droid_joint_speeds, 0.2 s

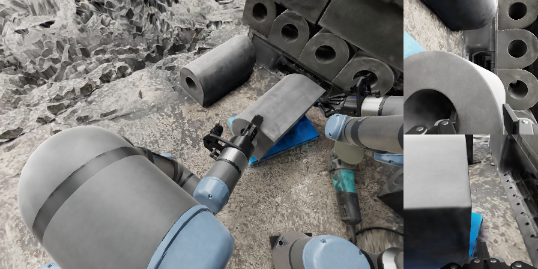R joints -113 -109 -129 -3 128 -49, 504 -489 100, 59 41 -69, 58 -82 1, 1. L joints -134 -122 -129 54 96 -90, 389 -210 173, 76 -58 -30, 22 -21 95, 52. Camera 67 11 755, 45 -7 -89, -8 -100 4

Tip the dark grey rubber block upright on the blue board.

[-0.02, -0.02, 0.05, -0.05, 0.03, -0.03, 0.98, 0.02, 0.03, -0.07, 0.04, -0.02, 0.00, 0.87]
